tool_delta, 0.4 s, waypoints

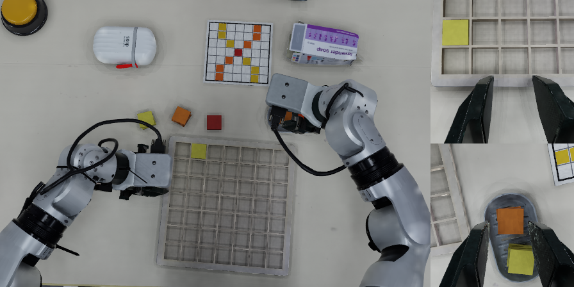R 108 822 201, -42 90 11, 28 2 96, 34. L -103 839 94, 59 81 -6, -9 -1 -100, 34. Camera 864, -2 98 18, 100 2 0

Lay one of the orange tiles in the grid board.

R499502509499500500499 L497501502500500500499
